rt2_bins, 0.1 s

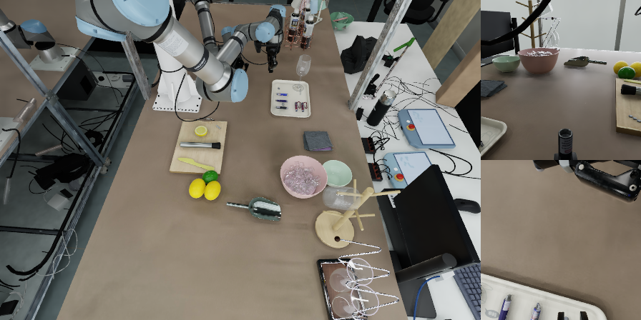R 511 87 145, 0 1 -100, -23 97 1, 18. L 349 22 125, 30 -89 -35, -95 -32 0, 12. Camera 417 -1132 1011, -3 57 -82, 100 6 0

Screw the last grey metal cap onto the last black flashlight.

0 135 129 123 127 128 107 203 128 128 128 128 128 128 255
